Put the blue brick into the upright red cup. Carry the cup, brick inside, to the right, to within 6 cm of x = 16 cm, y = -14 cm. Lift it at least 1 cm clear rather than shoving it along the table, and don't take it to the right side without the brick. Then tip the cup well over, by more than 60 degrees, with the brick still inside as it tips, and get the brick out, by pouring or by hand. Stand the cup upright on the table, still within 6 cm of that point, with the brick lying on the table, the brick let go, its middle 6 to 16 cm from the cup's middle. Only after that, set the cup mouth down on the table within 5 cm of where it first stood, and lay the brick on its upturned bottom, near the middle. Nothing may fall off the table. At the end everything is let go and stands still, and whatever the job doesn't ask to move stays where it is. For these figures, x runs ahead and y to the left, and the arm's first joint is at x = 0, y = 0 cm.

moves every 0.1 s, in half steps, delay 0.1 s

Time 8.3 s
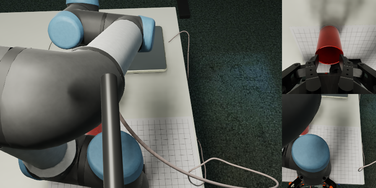C554 R467703383501588453600500503044

hold
hold
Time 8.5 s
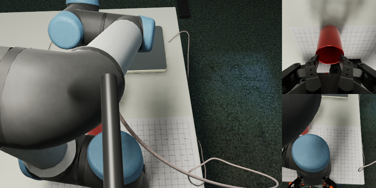C554 R467703383501588453600500502044

hold
R500496498492500499540
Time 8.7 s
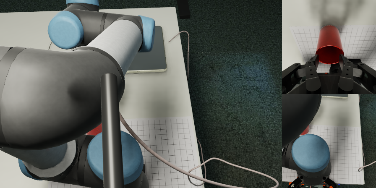C554 R467703383501588453600500502044

R500490498486500499540
R500486498468500499538
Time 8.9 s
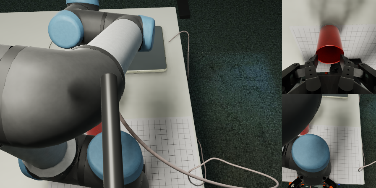C554 R466703383501587451600500502054

R500482500456498498525
R502492500444498499512
